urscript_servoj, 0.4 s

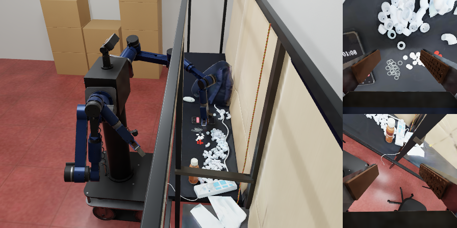R joints 87 -68 -147 87 141 -22, 237 -507 311, 55 0 -84, 47 -82 31, 75. L joints -2 89 -34 82 -73 140, 552 70 51, 14 -2 -99, -13 -99 0, 75. Camera 491 -1559 1264, -9 82 -56, 99 10 0
servoj([1.5224, -1.1807, -2.5667, 1.5128, 2.4555, -0.3851]) # right
rq_move(0) # right
servoj([-0.0344, 1.5447, -0.5905, 1.4356, -1.2677, 2.4512]) # left
rq_move(1) # left

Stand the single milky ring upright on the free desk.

servoj([0.0101, 1.6274, -0.4568, 1.4339, -1.2416, 2.5077]) # left
rq_move(163) # left
